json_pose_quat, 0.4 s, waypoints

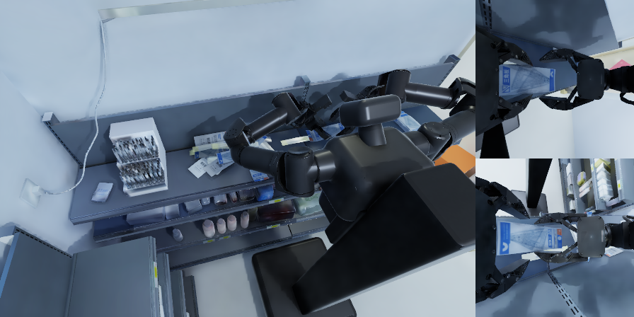R 348 -152 143, 7 48 -88, 99 -13 0, 99. L 349 -125 137, -9 -75 -66, -99 13 -1, 76. Camera -367 512 1027, 59 -14 -80, -23 -97 0
{"right": {"position": [0.348, -0.152, 0.143], "rotation": [0.162, -0.729, -0.638, -0.188], "gripper": 0.099}, "left": {"position": [0.349, -0.125, 0.137], "rotation": [0.306, 0.599, -0.686, 0.277], "gripper": 0.076}}

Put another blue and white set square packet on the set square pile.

{"right": {"position": [0.346, -0.152, 0.141], "rotation": [0.162, -0.730, -0.638, -0.186], "gripper": 0.063}, "left": {"position": [0.350, -0.125, 0.136], "rotation": [0.306, 0.598, -0.687, 0.277], "gripper": 0.062}}
